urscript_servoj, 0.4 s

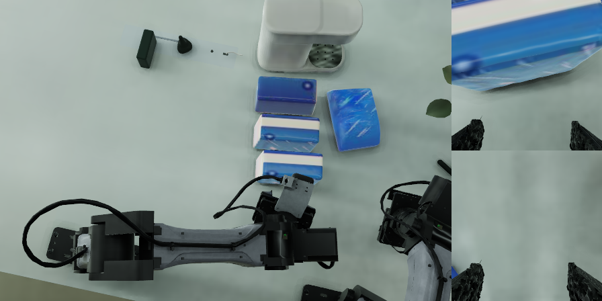R joints -16 68 37 -45 -6 75, 218 -325 68, 26 4 -96, -96 3 -26, 63. L joints -76 113 84 -49 -33 -67, 189 -99 97, 56 -5 -82, -10 -99 -1, 65. Camera 57 -2 1072, 21 5 -98, 22 -98 0
servoj([-0.2845, 1.1877, 0.6529, -0.7872, -0.1091, 1.3076]) # right
rq_move(84) # right
servoj([-1.3253, 1.9732, 1.4703, -0.8524, -0.5705, -1.1622]) # left
rq_move(80) # left

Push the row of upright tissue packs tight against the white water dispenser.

rq_move(86) # right
servoj([-1.3058, 2.1623, 1.5699, -0.8523, -0.6975, -1.4036]) # left
rq_move(76) # left
